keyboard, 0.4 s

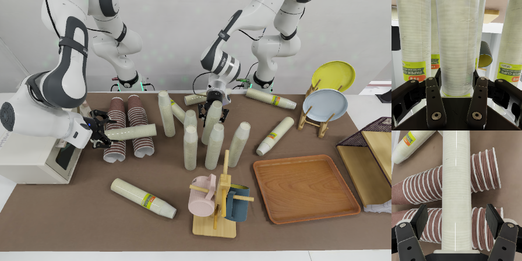R -309 641 459, 43 79 45, 17 41 -89, 76. L 76 637 494, -16 9 -98, 98 7 -16, 49. Camera 797, 2 81 59, 100 -2 0

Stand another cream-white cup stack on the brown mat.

L> d1 f3 s3 k2 e1 l1 x40
